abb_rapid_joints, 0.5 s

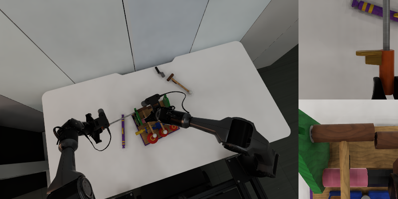R joints 41 136 -94 -15 44 50, 362 22 90, 28 2 -96, 11 -99 1, 8. L joints 2 118 -72 -18 50 103, 381 308 100, 7 -26 -96, -99 -11 -5, 15. Camera 197 119 916, 29 -10 -95, -33 -94 0
T_ROB_R: MoveAbsJ [41.2,135.6,-93.8,-15.0,44.0,50.4], vmax, fine, tool0;
T_ROB_R: g_MoveTo 8.5;
T_ROB_L: MoveAbsJ [2.0,117.8,-72.4,-18.0,49.6,102.7], vmax, fine, tool0;
T_ROB_L: g_MoveTo 14.5;

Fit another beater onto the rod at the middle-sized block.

T_ROB_R: MoveAbsJ [40.7,135.6,-93.8,-14.9,42.9,49.8], vmax, fine, tool0;
T_ROB_R: g_MoveTo 0.0;
T_ROB_L: g_MoveTo 0.0;
